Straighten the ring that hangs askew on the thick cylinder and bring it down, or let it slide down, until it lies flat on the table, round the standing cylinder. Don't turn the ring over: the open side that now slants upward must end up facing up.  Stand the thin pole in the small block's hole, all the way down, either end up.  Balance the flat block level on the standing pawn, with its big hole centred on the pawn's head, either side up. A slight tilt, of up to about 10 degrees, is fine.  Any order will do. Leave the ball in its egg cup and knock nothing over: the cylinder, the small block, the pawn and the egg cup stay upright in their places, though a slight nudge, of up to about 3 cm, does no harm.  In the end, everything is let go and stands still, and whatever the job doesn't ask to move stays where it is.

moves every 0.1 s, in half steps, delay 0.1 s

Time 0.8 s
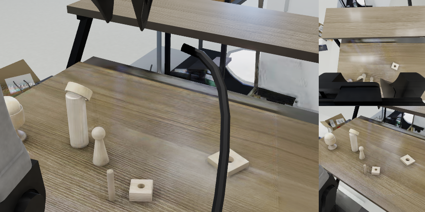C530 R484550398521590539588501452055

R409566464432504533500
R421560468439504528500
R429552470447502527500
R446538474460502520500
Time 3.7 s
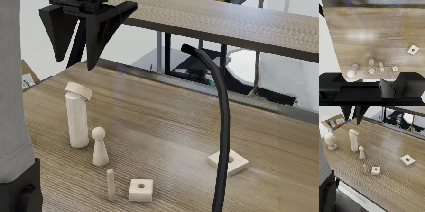C530 R466565395502600498588497453055

R503540510508500499500
R504536517512500499500
R502532516512500499500
R503522514510500499500
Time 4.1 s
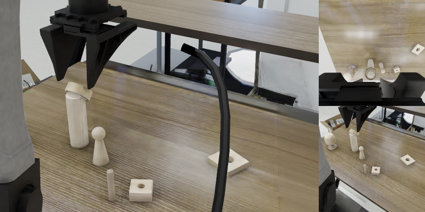C530 R466571394501600496588497453055

R503516514510500499500
R503516514510500499500
R503522510508500499500
R501524508506500499500
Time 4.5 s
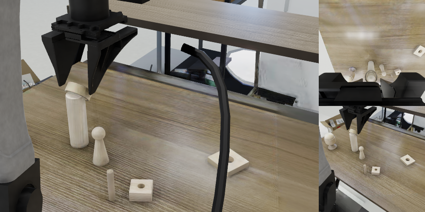C530 R466573395502600497588497453055

R501522508506500499500
R503516508506500499500
R503512508506500499500
R501510508
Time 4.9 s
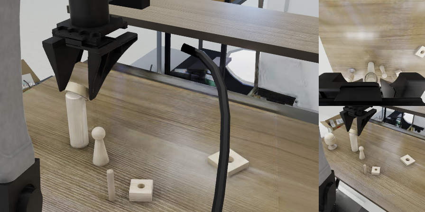C530 R466575395502600498588497453055

R501510506
R502510504
R502508504
R502506504
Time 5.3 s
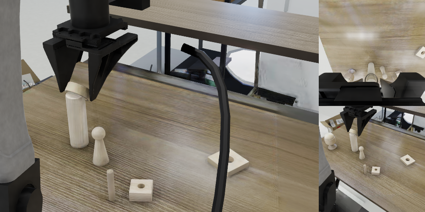C530 R466576395502600498588498453055

R501500506
R502500504
hold
hold
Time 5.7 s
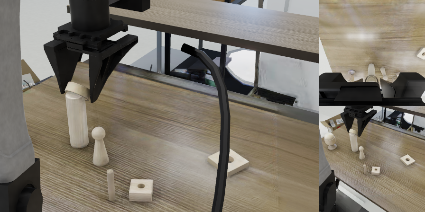C530 R466577396502600500588498453055

R500496498
R500496498
R500496498
R500496498
R500496498
R500496498
R500496498500500500478
R500496498500500500478
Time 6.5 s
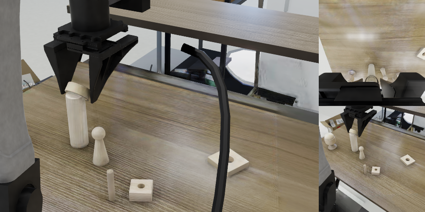C530 R466577396502600500588498453049

R500496498500500500489
R500496498
R500496498
hold
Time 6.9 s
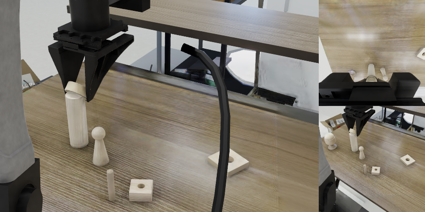C530 R466577396502600500588498453037

R503498506509502495506
R507500515517502492500
R506496519528502485500
R507494525536502480500
